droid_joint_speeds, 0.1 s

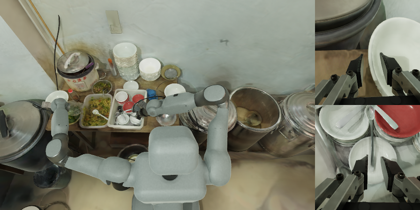R joints 49 81 -89 100 123 -28 21, 454 197 80, 30 44 -85, 89 -45 8, 22. L joints -4 -21 42 -50 -137 3 -47, 553 841 51, 37 59 -72, 92 -14 35, 25. Camera -144 43 1189, 52 0 -85, -3 -100 -1

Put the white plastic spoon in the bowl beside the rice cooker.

[0.00, 0.00, 0.00, 0.00, 0.00, 0.00, 0.00, 0.78, 0.00, 0.00, 0.00, 0.00, 0.00, 0.00, 0.00, 0.74]
